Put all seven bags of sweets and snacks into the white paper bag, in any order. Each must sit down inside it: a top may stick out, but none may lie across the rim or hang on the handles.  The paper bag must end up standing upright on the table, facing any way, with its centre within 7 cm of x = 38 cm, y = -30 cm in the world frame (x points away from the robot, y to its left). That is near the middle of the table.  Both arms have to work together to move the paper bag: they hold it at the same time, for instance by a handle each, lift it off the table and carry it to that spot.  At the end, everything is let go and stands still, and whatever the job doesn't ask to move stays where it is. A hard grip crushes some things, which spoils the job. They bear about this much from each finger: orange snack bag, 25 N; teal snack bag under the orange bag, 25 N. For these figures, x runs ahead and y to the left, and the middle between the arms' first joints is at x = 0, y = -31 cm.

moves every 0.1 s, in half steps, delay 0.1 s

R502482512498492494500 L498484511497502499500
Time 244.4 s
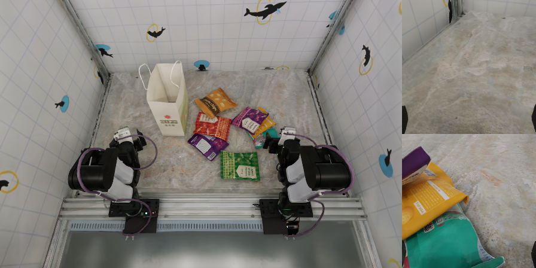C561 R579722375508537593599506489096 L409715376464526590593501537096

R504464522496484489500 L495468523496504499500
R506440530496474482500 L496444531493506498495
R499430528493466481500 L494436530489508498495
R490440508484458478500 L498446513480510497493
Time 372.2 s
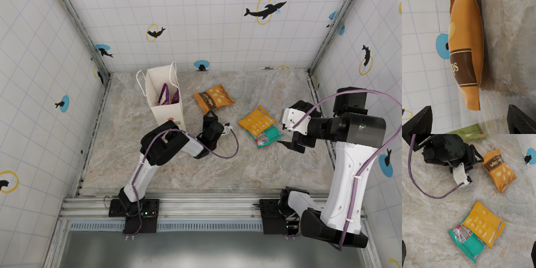C561 R558651341447569550527458587095 L505725403505527596495596473058

L493506505502504493500
L493506505502504493500
L491506503502504493500
L492506503502502493500
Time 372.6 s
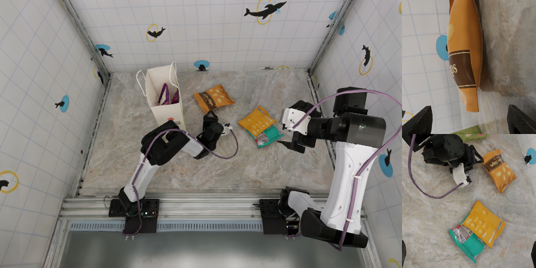C561 R558651341447569550527458587095 L504725404507527596496596473058

L497504503502502495500
hold
hold
hold
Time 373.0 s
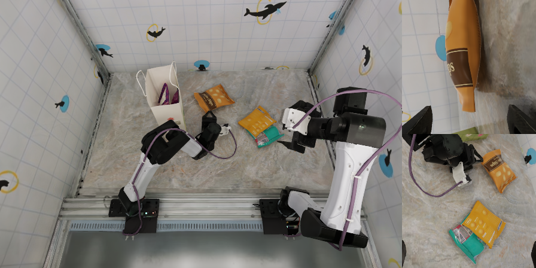C561 R558651341447569550527458587095 L504725404508526596498597474058

hold
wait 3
L498504511
L500506523
L501508533
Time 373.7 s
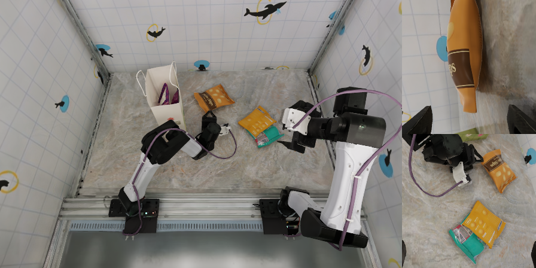C561 R558651341447569550527458587095 L503726405508526596497596474058

L509502542
L515496552
L514498557
L513498555
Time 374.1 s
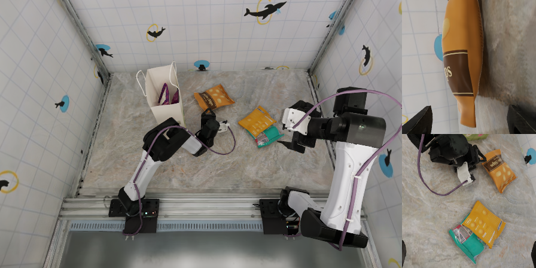C561 R558651341447569550527458587095 L503727412507525597499597475058

L511498536
L512500528
L515500524
L515500529
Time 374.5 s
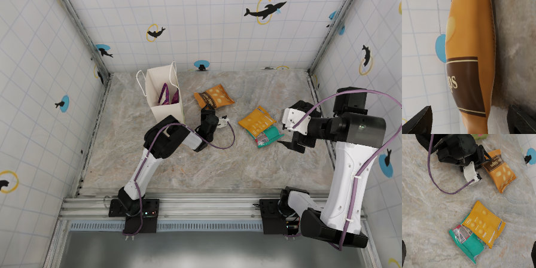C561 R558651341447569550527458587095 L503727416507525597499597475058

L512500528
L509500526
L509500526
L511500526
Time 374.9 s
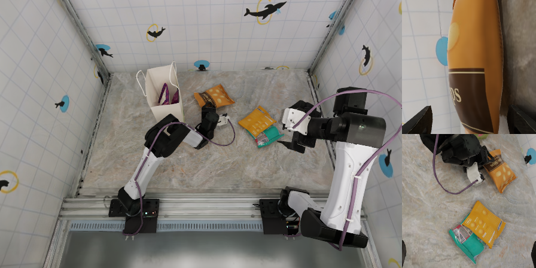C561 R558651341447569550527458587095 L504727420507525597499597476058

L510500522
L509500514
L508500510
L509500507
